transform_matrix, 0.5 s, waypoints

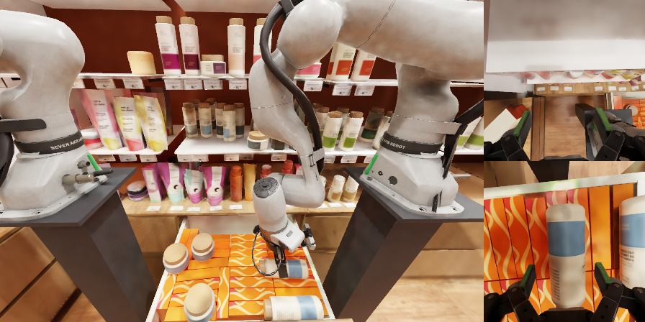R -63 -161 252, -1 -24 -97, -100 6 0, 87. L 137 683 956, 49 -1 -87, 1 -100 2, 91. Camera -427 -3 851, 89 -3 -46, -2 -100 1
right matrix: -0.058 -0.998 -0.010 -0.063 -0.969 0.059 -0.242 -0.161 0.242 -0.004 -0.970 0.252; gripper: 0.087
left matrix: 0.873 0.014 0.487 0.137 0.022 -1.000 -0.011 0.683 0.487 0.020 -0.873 0.956; gripper: 0.091

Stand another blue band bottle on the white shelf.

right matrix: -0.055 -0.998 -0.016 -0.066 -0.970 0.057 -0.238 -0.158 0.238 0.002 -0.971 0.225; gripper: 0.086
